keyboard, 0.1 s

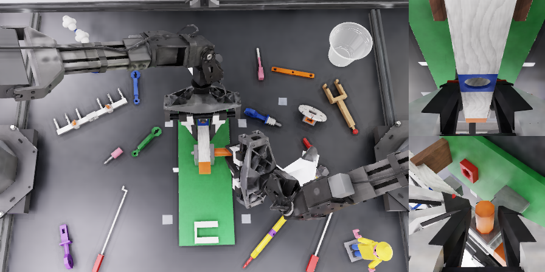R 41 732 179, -48 61 62, 0 71 -70, 24. L -11 736 219, 1 86 -51, 100 1 4, 24. Camera 800, -1 96 29, 100 1 0

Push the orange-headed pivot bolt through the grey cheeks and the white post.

R> d4 r6 s5 L> x24
